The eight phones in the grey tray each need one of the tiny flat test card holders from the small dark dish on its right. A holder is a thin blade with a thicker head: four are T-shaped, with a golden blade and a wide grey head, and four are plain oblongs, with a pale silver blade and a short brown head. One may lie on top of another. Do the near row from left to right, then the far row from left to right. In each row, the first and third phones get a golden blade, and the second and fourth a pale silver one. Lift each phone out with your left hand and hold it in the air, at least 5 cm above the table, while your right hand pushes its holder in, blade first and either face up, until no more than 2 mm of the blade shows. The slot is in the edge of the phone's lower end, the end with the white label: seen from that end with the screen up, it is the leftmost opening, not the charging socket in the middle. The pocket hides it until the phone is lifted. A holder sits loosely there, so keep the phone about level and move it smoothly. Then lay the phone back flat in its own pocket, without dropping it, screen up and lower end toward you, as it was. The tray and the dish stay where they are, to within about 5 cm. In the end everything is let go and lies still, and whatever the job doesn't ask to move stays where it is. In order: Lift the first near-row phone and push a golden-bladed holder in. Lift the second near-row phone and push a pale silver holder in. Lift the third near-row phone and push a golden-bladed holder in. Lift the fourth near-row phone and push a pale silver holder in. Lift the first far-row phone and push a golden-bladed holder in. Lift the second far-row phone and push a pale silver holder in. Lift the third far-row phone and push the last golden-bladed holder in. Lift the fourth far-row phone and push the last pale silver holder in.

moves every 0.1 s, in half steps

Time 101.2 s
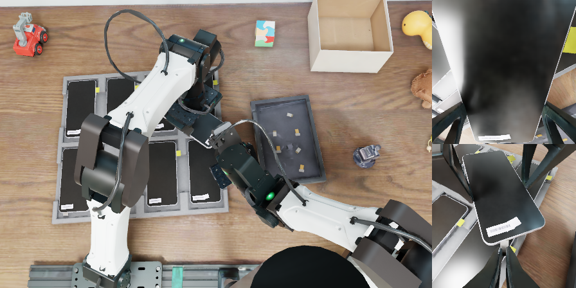C570 R496701320457560568585502553007 L484704336504599489559506580076

L495496507500470500490
L493496509498468500490
L491498509498464500490
L495498509500470500490
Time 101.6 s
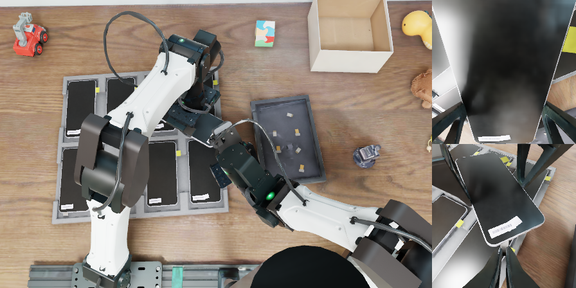C570 R496701320458560568585501552007 L484704336504599489552508585076

R496500497 L499498508500476498490
R495500495 L503498509501488496490
R493500495 L505498507503498496490
R493500495 L505498507
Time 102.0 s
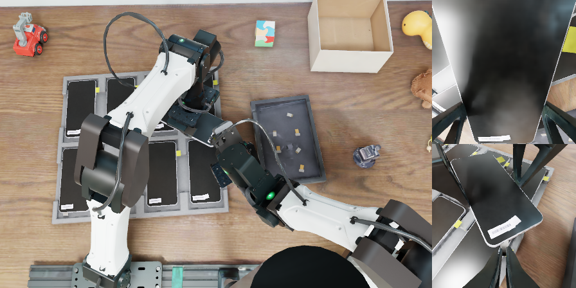C570 R497701321459560569586501551007 L484704336504599488549508587076

R493500495 L505498507
R493500495 L505498507
R493500495 L505498507
R495500495 L505498507
R495500495 L505498507
R495500495 L505498505
R495500495 L505498505
R495500495 L503498505
R495500495 L503498505
R495500495 L503498505
R495500495 L503498505
R495500495 L503498505
R496500497497486504494 L503498505
R498500500493478507494 L501498504
R500500500493468509494 L502498502500498498490
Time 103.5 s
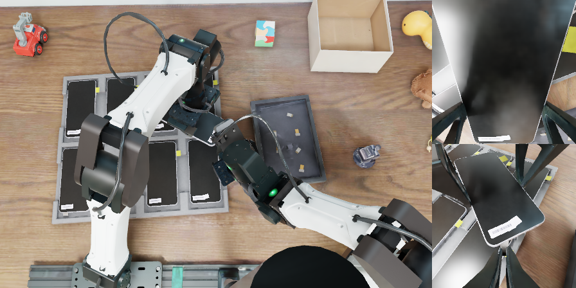C570 R497701321454560565584504555007 L484704336504599490549507587076

R500500498493464509494
R500500498495458505494 L498498498498500500490
R500500498500452500494 L499498496
R498500502499448494494 L499498496
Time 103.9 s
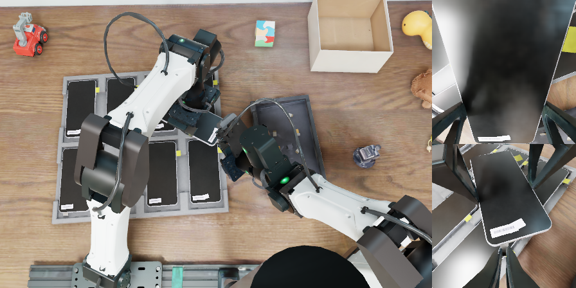C570 R497701322442561554574510567007 L485704337504599490549507587076

R495500505498446490494 L496498497
R491500509498452488494 L494498497
R488504512500456490494 L492498499
R488504514503470492494 L492498499
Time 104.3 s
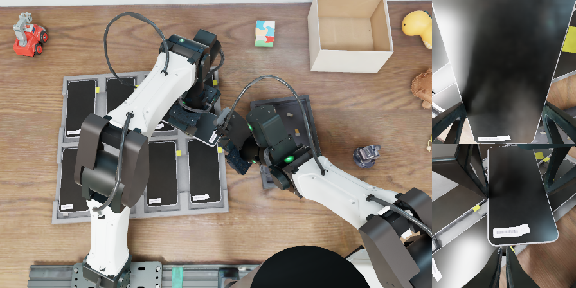C570 R497700322435566536556510582007 L485704336505599489549507587076

R490504515505480497494 L494498499
R492504515502488498494
R491504517500494500494
R494504515
